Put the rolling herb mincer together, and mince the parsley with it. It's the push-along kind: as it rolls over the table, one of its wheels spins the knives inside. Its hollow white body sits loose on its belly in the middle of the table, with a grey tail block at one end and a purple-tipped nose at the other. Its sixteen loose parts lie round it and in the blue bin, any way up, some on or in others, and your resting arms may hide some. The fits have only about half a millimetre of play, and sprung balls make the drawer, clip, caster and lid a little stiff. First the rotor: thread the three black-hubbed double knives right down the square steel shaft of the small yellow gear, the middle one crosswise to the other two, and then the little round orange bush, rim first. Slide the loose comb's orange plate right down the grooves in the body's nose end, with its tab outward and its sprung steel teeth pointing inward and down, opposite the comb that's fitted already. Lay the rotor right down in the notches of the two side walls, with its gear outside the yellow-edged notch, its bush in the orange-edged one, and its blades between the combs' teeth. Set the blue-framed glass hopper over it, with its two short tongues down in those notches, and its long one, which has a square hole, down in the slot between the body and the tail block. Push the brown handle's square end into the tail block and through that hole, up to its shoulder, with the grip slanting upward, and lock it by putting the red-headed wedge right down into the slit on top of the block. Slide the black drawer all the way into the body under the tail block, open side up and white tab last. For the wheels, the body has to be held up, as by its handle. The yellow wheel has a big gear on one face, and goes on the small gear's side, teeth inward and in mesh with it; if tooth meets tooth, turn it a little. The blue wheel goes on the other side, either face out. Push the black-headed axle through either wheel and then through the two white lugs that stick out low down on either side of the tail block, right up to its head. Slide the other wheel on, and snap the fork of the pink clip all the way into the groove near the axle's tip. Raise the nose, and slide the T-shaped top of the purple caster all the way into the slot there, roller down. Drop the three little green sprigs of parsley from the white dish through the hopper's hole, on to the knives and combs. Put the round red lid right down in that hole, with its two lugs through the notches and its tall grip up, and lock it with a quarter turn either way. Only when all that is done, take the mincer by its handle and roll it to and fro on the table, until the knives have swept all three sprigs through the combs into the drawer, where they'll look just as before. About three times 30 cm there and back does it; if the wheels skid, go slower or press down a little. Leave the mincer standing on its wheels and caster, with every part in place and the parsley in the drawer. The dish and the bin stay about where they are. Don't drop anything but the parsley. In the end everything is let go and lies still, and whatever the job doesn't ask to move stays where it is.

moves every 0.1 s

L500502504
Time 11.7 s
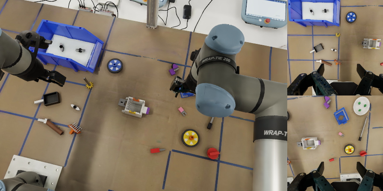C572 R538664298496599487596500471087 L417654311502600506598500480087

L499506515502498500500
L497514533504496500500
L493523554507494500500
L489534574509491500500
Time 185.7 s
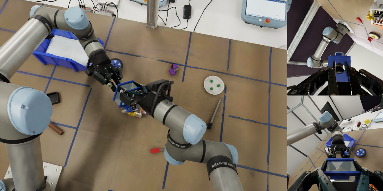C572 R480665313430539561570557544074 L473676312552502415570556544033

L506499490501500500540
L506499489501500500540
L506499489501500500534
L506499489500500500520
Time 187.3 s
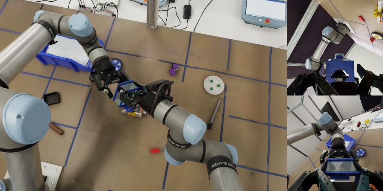C572 R480665313430539561570557544074 L478676305552503415570556544087

L503499496
L502499496
L502499496
L502499496
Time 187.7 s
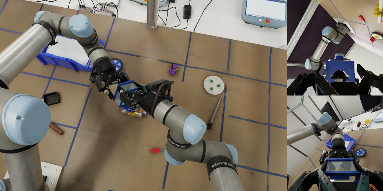C572 R480665313430539561570557544074 L478676304552503415570556544087

L502499496
L502499496
L502499496
L502499496
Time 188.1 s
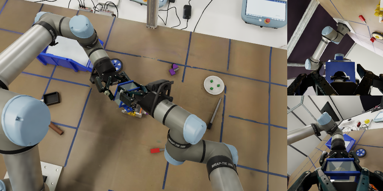C572 R480665313430539561570557544074 L478676303552503415570556544087

L502499496
L502499497
L502499497500500500462
L501498498500500500462
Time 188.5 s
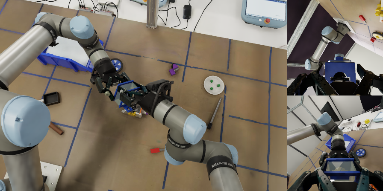C572 R480665313430539561570557544074 L479676302552503415570556544087

L501498499500500500462
hold
L500498499501500500472
L501499499501500500474
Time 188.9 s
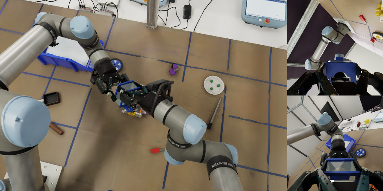C572 R480665313431539561570557544074 L479676302552503414570556544074

L500499499501500500474
L501499499500500500474
hold
hold
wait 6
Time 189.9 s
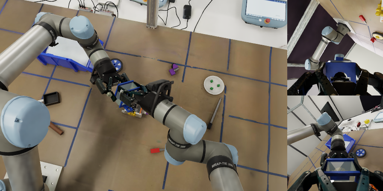C572 R480665313431538561570557544074 L479676302552503415570556544074

R500501499500500500514
R500501499500500500512
R500501499500500500512
R500501500500500501512
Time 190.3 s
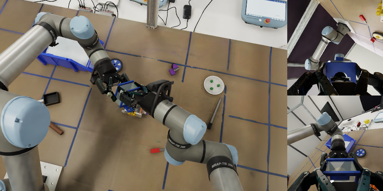C572 R480665313431538561570557544082 L479676302552503414570556544074

R500500500500500500508
hold
hold
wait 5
R503498497
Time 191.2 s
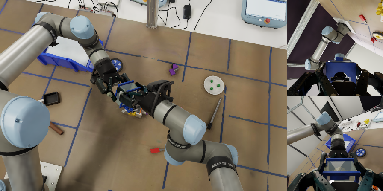C572 R480665313431539561570557544086 L479676302552503414570556544074

R506496495
R508495493
R509496492
R509496491
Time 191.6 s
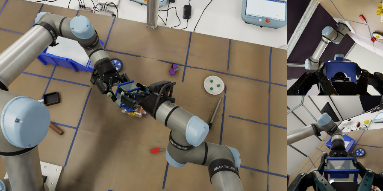C572 R482664312431539561570556544086 L479676302552503414570556544074

R509496492
R508496492
R507496493
R507497493
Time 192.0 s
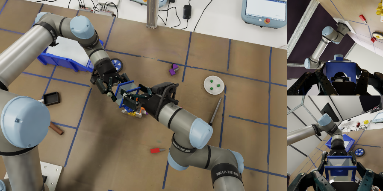C572 R484663310431539561570556544086 L479676302552503414570556544074

R506497494
R505498495
R505498495
R504499495
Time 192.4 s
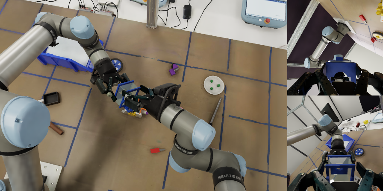C572 R485662309431539561570556544086 L479676302552503414570556544074

R504499496
R504499496
R503499496
R503499497
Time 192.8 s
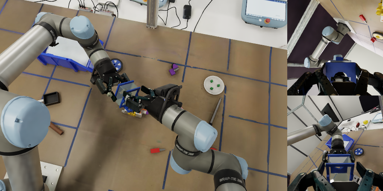C572 R486662308431539561570556544086 L479676302552503414570556544074

R503499497
R503499497
R503499497
R503499497
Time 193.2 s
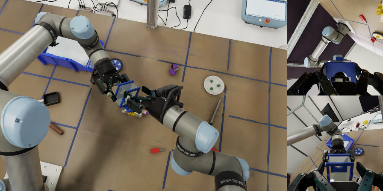C572 R487661308431539561570556544086 L479676302552503414570556544074

R503499497
R502499497
R502499497
R502499497
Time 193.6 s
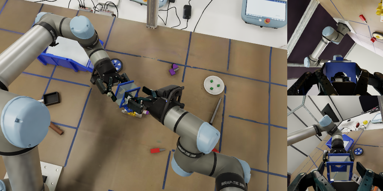C572 R488661307431539561570556544086 L479676302552503414570556544074

R502500497
R501500498
hold
hold
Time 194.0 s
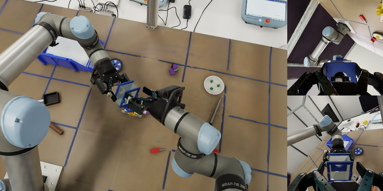C572 R488661306431539561570556544086 L479676302552503414570556544074

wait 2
R500508493498502500500
R500525478493509499500
R503549455487518497500
R507570432481528495500
R514583414479535495500
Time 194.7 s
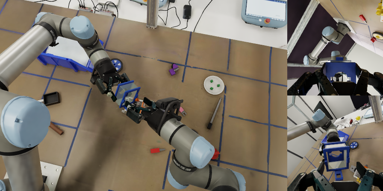C572 R489671297439546565576558529086 L479676302552503414570556544074

R520583409480537495500
R521569421485532496500
R517547444490523497500
R511528466495514499500
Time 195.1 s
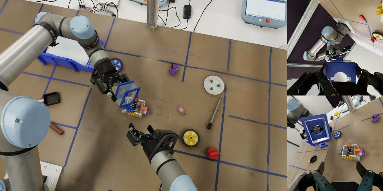C572 R493688279460557571582558500086 L479676302552503414570556544074

R506514482497507499500
R503507491499503500500
R501503496
R500501498
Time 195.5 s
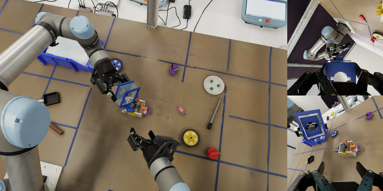C572 R494691275463559572582557495086 L479676302552503414570556544074

hold
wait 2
L499501498501501500490
L498504493502504502490
L495510485504509505490
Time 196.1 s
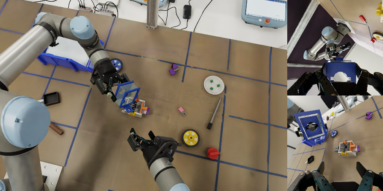C572 R494691275463559572582557495086 L479676301551503414570556544074

L492516476507514509490
L489524468511519514490
L485532463515523518490
L482541462520526523490
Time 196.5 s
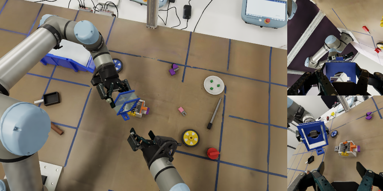C572 R494690275463559572582557495086 L476682294537515408570561538074

L480548466526527527490
L479554474532526531490
L480557485538524534490
L483557498544520535490
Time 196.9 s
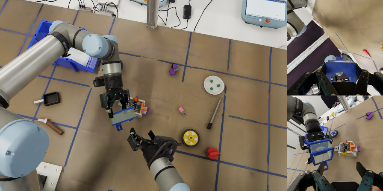C572 R494690275463559572582557496086 L471695287509542410563568538074

L488553511549515535490
L495546524554509532490
L503537534557504529490
L510525542559499524490
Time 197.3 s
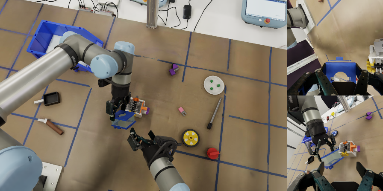C572 R494690275463559572582557496086 L469707291483575436549563560074

L517513547559494519490
L521501548558490514490
L524491546554488509490
L525484542549487504490
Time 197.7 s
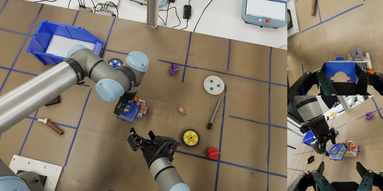C572 R494690275463559572582557496086 L473709302473593475537534587074

L524480535542487501490
L521479528534489499490
L516482520525492498490
L511487512516495498490
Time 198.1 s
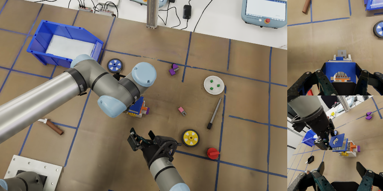C572 R494690275463559572582557495086 L478705309474596502528506596074

L506491507509497499490
L503495503505498499490
L502497502
L501498501
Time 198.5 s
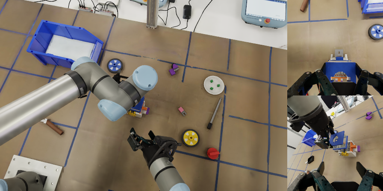C572 R494691275463559572582557495086 L479704311474596507526500596074

L501498500
L501498500
hold
hold
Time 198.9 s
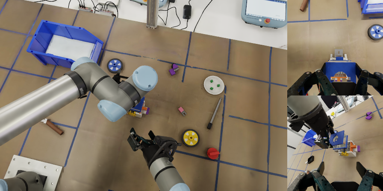C572 R494691275463559572582557495086 L479704311475596507526499597074

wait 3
L500503500
L500506500
L500507500
L500510500
L500511500
L500512500
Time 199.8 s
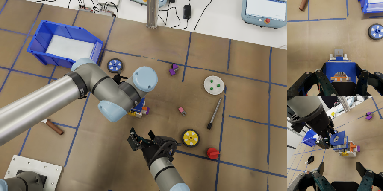C572 R494691275463559572582557495086 L480705311475596508526499597074

L500511500
L499510499
L499508499
L499508499
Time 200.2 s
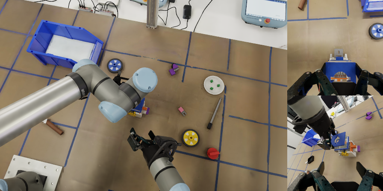C572 R494691275463559572582557495086 L480707311475596508526499597074

L499507500
L500507500
L500507500
L500507500
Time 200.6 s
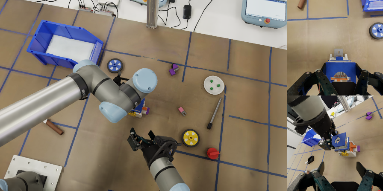C572 R494691275463559572582557495086 L480708311475596508526499596074

L499507500
L499507500
L499507500
L499507500
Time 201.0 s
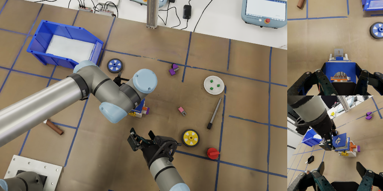C572 R494691275463559572582557495086 L480709311475597508526499596074

L500507500
L500506500
L500506500
L499506500
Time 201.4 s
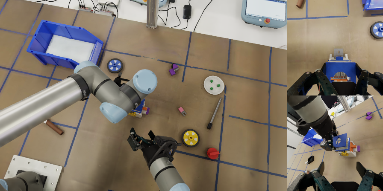C572 R494691275463559572582557495086 L480710311475596508526499596074

L499505499
L499505499
L499505499
L499505500
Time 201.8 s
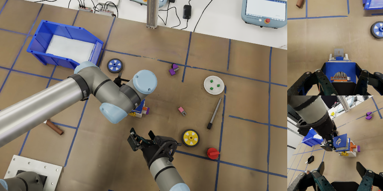C572 R494690275463559572582557495086 L480710311475596508526499596074

L500506500
L500505500
L500504500
L499504500
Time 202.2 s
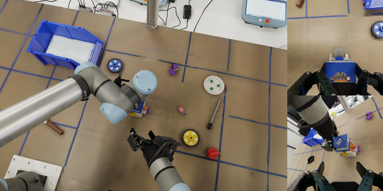C572 R494690275463559572582557495086 L480711311475596508526499596074

L499503500
L499503500
L499502500
hold
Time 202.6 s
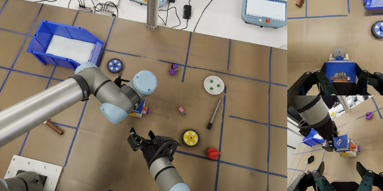C572 R494690275463559572582557495086 L480712311475596507526500596074

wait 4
L501500500
L501502500
L501503500
L501504500
L500504500
L500505500
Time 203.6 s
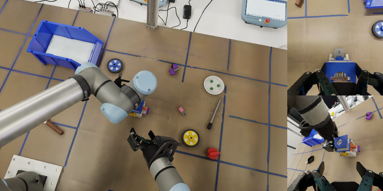C572 R494690275463559572582557495086 L479713311475596507526500597074

L500505500
L500505500
L500504500
L500504500
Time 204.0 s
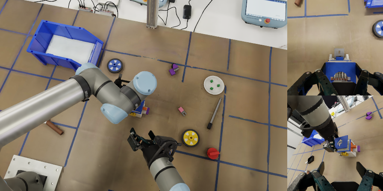C572 R494690275463559572582557495086 L479714311475596507526500597074

L500504500
L500503500
L500504500
L500504500
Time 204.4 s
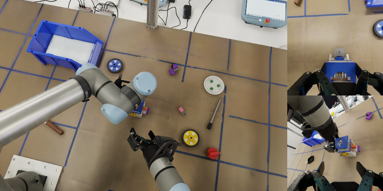C572 R494690275463559572582557495086 L479715311475596507526500597074

L500504500
L500504500
L500504500
L500503500
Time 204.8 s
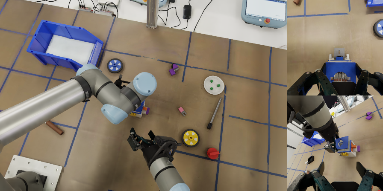C572 R494690275463559572582557495086 L479715311475596507526500597074

L500503500
L500503500
L500503500
hold
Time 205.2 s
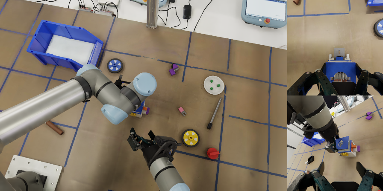C572 R494690275463559572582557495086 L479716311475596507526500597074

hold
hold
hold
hold
L500500500500501500514
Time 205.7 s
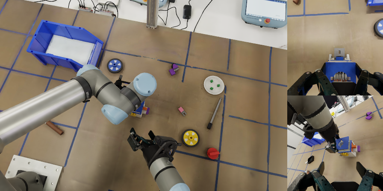C572 R494690275463559572582557495086 L480716311475596507526500596074

L500500500500501500514
L500499500500500500514
L500499500500500500514
L500499500500500500513
